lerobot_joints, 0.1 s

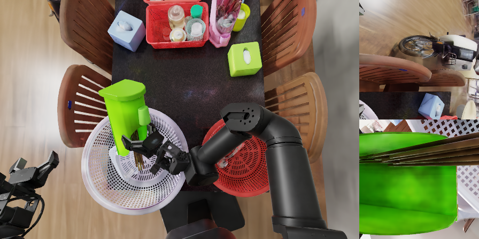R joints -73 -22 134 -113 97 72 48, 397 77 276, 82 57 -11, -36 65 67, 94. L joints 12 37 37 -136 54 75 -2, 422 397 308, 80 -11 -59, -13 -99 1, 107. Camera 288 -104 937, 12 1 -99, -34 -94 -5
{"right_j1.pos": -73.5, "right_j2.pos": -21.5, "right_j3.pos": 134.3, "right_j4.pos": -113.0, "right_j5.pos": 96.7, "right_j6.pos": 72.1, "right_j7.pos": 48.2, "right_grip.pos": 88, "left_j1.pos": 11.9, "left_j2.pos": 37.3, "left_j3.pos": 37.4, "left_j4.pos": -136.2, "left_j5.pos": 53.7, "left_j6.pos": 75.5, "left_j7.pos": -1.5, "left_grip.pos": 100}

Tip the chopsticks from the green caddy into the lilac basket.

{"right_j1.pos": -77.2, "right_j2.pos": -23.5, "right_j3.pos": 133.8, "right_j4.pos": -116.8, "right_j5.pos": 93.6, "right_j6.pos": 70.9, "right_j7.pos": 47.0, "right_grip.pos": 77, "left_j1.pos": 11.9, "left_j2.pos": 37.3, "left_j3.pos": 37.4, "left_j4.pos": -136.2, "left_j5.pos": 53.7, "left_j6.pos": 75.5, "left_j7.pos": -1.5, "left_grip.pos": 100}
